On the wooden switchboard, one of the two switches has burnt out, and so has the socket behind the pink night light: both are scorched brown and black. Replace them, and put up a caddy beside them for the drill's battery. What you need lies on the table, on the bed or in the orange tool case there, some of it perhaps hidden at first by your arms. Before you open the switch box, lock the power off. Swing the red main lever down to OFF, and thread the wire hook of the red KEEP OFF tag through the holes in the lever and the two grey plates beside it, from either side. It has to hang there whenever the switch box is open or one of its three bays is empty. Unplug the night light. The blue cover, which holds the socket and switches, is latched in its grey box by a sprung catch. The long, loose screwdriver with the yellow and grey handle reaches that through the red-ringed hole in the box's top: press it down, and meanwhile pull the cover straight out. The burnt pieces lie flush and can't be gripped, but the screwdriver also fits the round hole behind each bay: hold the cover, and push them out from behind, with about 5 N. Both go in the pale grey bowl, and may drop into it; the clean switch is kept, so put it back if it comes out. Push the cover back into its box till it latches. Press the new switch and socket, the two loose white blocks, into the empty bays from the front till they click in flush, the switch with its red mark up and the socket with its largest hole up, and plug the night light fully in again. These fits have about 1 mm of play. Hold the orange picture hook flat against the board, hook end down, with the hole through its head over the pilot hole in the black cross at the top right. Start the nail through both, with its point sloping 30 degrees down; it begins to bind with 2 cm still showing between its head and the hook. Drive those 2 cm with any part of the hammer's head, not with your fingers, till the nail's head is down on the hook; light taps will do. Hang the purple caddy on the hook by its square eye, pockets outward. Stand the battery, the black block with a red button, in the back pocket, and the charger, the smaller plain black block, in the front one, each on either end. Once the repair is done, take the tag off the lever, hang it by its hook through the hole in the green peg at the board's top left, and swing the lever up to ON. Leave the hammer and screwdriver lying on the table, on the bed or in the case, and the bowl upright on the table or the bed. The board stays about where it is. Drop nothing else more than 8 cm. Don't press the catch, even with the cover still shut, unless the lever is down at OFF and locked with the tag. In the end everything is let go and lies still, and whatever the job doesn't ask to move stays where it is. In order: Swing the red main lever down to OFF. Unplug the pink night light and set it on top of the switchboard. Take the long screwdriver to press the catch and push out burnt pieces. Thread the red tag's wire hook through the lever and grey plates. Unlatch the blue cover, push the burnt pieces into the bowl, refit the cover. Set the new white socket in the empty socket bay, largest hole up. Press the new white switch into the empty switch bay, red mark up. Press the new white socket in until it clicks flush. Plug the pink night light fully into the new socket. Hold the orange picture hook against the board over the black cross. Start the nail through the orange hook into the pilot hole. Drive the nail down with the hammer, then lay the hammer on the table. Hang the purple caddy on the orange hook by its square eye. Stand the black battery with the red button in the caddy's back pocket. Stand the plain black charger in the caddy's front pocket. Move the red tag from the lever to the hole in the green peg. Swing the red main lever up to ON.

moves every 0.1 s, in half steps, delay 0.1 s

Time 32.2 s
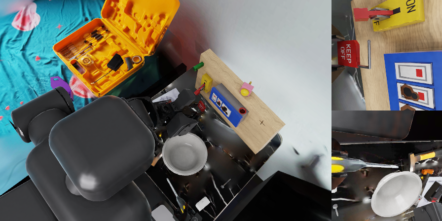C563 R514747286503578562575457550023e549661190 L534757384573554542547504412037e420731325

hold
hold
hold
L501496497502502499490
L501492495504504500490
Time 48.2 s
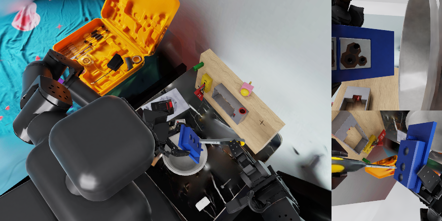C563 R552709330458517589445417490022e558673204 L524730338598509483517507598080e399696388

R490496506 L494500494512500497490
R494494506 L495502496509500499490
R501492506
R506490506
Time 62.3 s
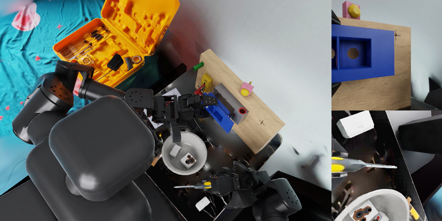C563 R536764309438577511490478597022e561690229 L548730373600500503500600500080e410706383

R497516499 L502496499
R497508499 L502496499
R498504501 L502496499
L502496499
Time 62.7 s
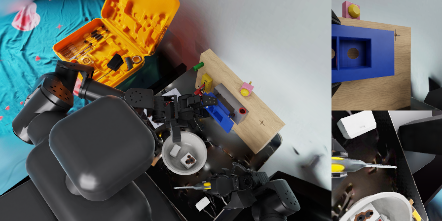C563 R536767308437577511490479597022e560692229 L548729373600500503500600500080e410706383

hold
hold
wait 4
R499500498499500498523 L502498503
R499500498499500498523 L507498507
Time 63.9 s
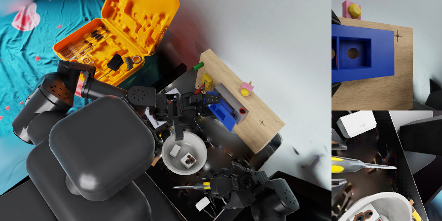C563 R535766308438577510489479597044e560692229 L551729374600500503500600500080e412706384

R515452498 L507500507
R513462490500514504500 L507502507
R509458473498526513500 L511502510
R510464463498532515500 L515502512
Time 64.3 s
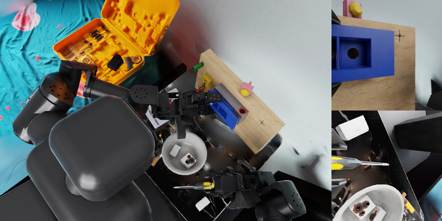C563 R537757307435575514496479598044e561687224 L553729376600500503500600500080e414706384

R503476463498532515500 L515502512
R498484462498532515500 L513500511
R500488462498532515500 L513500511
R500492462496532516500 L510500508
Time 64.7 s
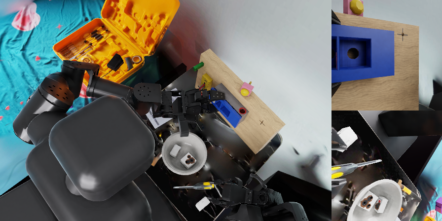C563 R538752301432568529522481596044e559681211 L555729378600500503500600500080e416706384

R500496462496534516500 L505502504
R499502461498534515500 L501502502
R498508459495532515500
R497512460496532516500 L497500499
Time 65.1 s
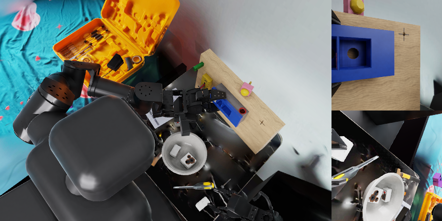C563 R539751294435561545547485587044e556675202 L556729378600499503501600500080e417706384

R498514462496532516500 L493500497
R497520460496528516500 L492502495
R496518467497524514500 L491502494
R499516472497522511500 L491500494
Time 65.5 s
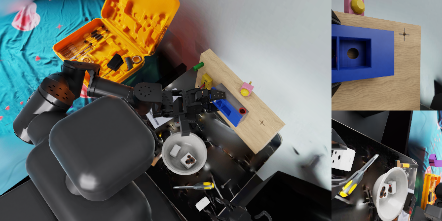C563 R539754288439554558566492575044e553671196 L556729378600500503500600500080e416706384

R500508481499512505500 L494500494
R500508484498508504500 L494500494
R502506487499512505500 L494500494
R501506486499512505500 L494502494
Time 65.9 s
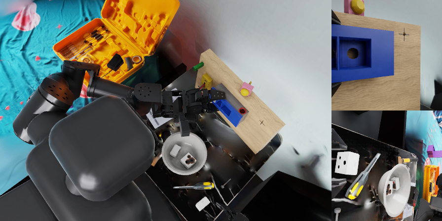C563 R539755285443552564573496568044e552669194 L556729378600500504500600500080e416706384

R501508486499510505500 L494500494
R502508485499512505500 L494500494
R502508485497512507500 L494502494
R500504488498506504500 L494500494
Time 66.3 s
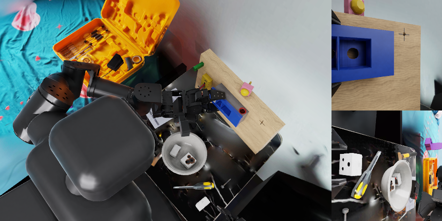C563 R539757283446550568578499562044e551669193 L556729378600500504500600500080e416706384

R501500497 L494500494
R502500499 L494500494
L494500494
L494500494
L494502494
L494502494
L494500494
L494500494
L494500494
L494502494
L494502494
L494500494
R497508507500500500518 L494500494500502500514
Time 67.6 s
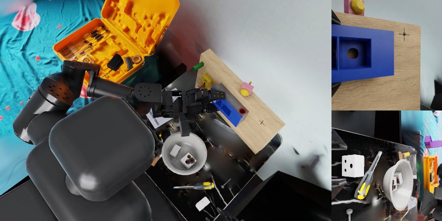C563 R539757282447550569579500561044e551669193 L556729378600500504500600500080e416706384

R491516512500500500518 L494500494500502500514
R487522517500500500513 L494500494500502500512
R487522517 L497504499
R488520515 L467508499502502503500
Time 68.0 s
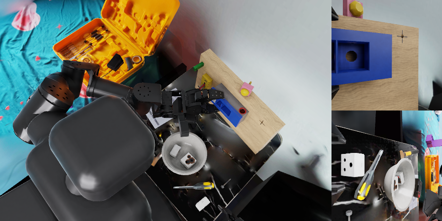C563 R538760284448550569580500561062e551671194 L555728377600499503501600500092e415705384

R489516513 L438510498505504504500
R489514513 L428508497506504506500
R489516513 L448510492511512514500
R488518512 L464512491518520522500
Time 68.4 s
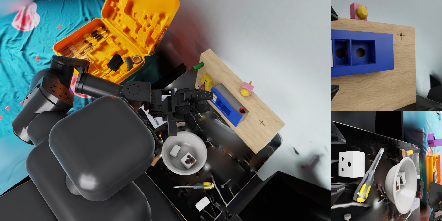C563 R536763287448550569580500561062e551674196 L544730377600503499497600504092e407701386

R488518512 L475512497522522524500
R488518512 L480512498522522524500
R492512510 L482514497522522524500
R495506503 L481514500522522524500
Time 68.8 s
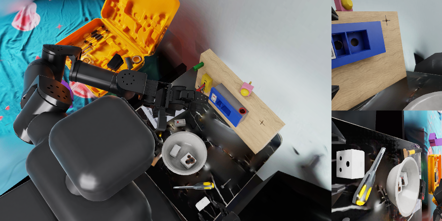C563 R535766289448550569580500561062e551677197 L539732375597521485482596520092e403693391

L479514501522520524500
L480514503522520524500
L481514500522522524500
L482514504524522523500
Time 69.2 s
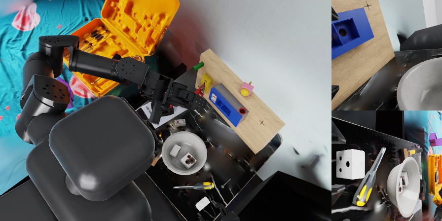C563 R534767289448550569580500561062e551678197 L535735374588541475470587538092e404687395

L482514504524520523500
L480514503522520524500
L483514499522522524500
L484514500522522524500
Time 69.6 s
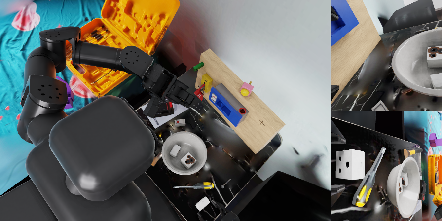C563 R534767289447550569579500561062e551678197 L530739374574560470463574557092e408683397

L482512502522520524500
L482512502521520522500
L483512499521522522500
L483514499522522524500
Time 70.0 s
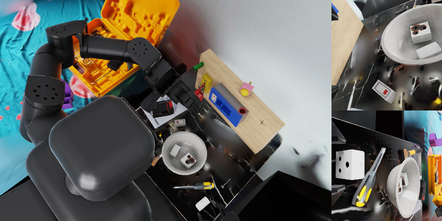C563 R534767289447550569579500561062e551678198 L526742374557577470462557573092e415680399

L483512499522522524500
L481514500522522524500
L482514502522520524500
L481514500520520525500
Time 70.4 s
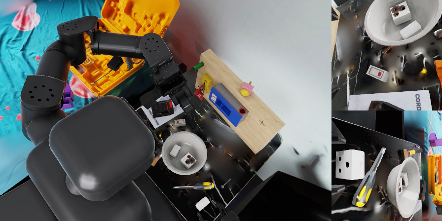C563 R534767289447550569579500561062e551678198 L521744374538589476467537587092e425677400

L481514500520522525500
L481514500522522524500
L484512500520520521500
L484510500516516518500
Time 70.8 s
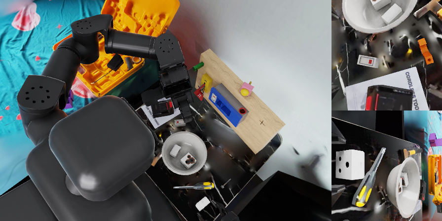C563 R534767289447550569579500561062e551678198 L517747373519597486476518595092e436675399

L487510501515512517500
L487510501514512515500
L487510501512514516500
L487510501515514517500
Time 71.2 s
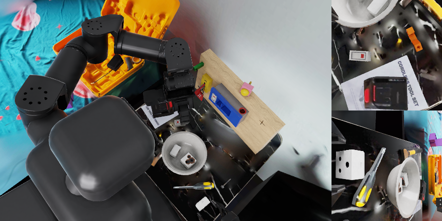C563 R534767289447550569579500561062e551678198 L514749373506600495485506599092e444672398

L492506502511508510500
L496504500503502505500
L498502504
hold
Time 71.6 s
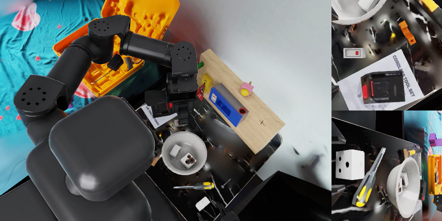C563 R534767289447550569579500561062e551678198 L513749373500600500490500599092e448671397

hold
hold
R501500502500500500460 L500500500500500500460
R500500500500500500460 L500500500500500500460
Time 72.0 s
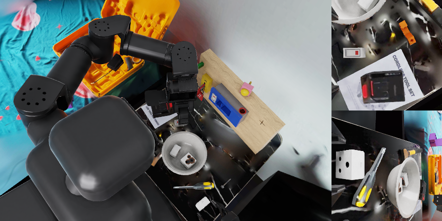C563 R534767289447550569579500561057e551678198 L513749373500600500489500599088e449671397

R500498500500500500460 L500500500500500500460
R500498500500500500460 L500500500500500500475
R500498500500500500460 L500500500500500500488
R500498500500500500460 L500500500500500500495
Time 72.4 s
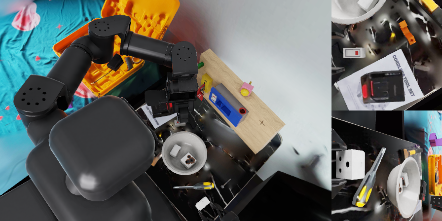C563 R534767289447550569579500561043e551678198 L513750373500600500489500599043e449671397

hold
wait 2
L500514500
L502530499
L501538497
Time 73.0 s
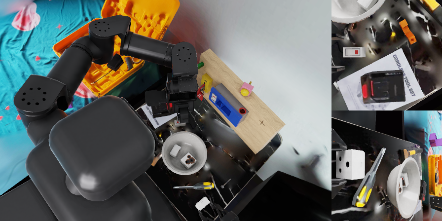C563 R534767289447550569579500561043e551678197 L513751374500600500490500599041e449672396

L501536497
L502530499
L502526499
L502524499
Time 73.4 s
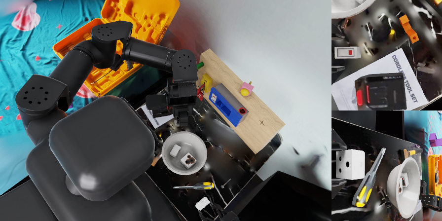C563 R534767289447550569579500561043e551678197 L513758373499600500490500599041e449676395

L502522499
L502516499
L502512499
L502514499
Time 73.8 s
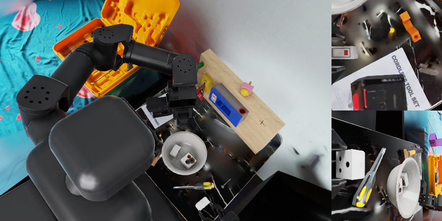C563 R534767289447550569579500561043e551678197 L513762373499600500490500599041e450678394

L502510499
L502512499
L502514499
L499510498
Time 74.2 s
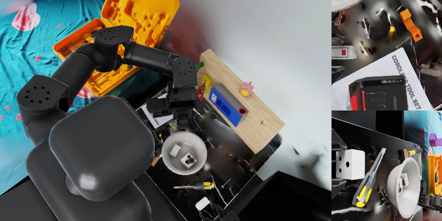C563 R534767289447550569579500561043e551678197 L513764373499600500490500599041e450679394

L502504499
hold
hold
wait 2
L500502500502500499460
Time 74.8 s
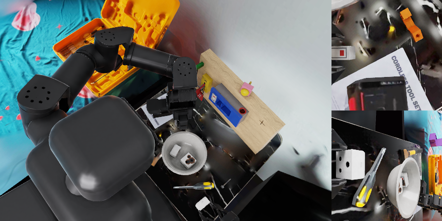C563 R534767289447550569579500561043e551678197 L514765373499600500490500599041e450679394

L500500500502500499460
L500500500500500500472
L498500501500498500479
L498500501500500500479
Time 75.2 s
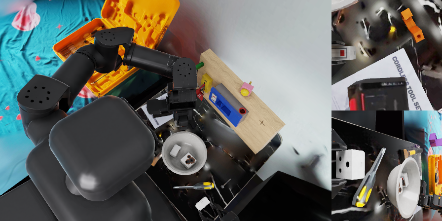C563 R534767289447550569579500561043e551678197 L514765373500600500489500599021e450679394

L498500501500500500479
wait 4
L500462500495494499490
L502424499488488496490
L511436503482480490490
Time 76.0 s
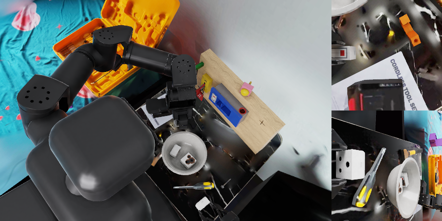C563 R534767289447550569579500561043e551678197 L513760372500600497486503599021e448678395

L514466501477474489490
L510484496475472490490
L510484496475472490490
L510482496473472491490
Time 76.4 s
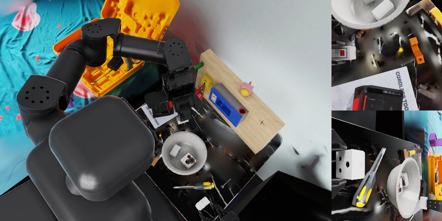C563 R534767289447550569579500561043e551678197 L516753372510598482469521593021e441676398

L511482495472472489490
L510484496472472489490
L510484496473474491490
L510484496475474490490
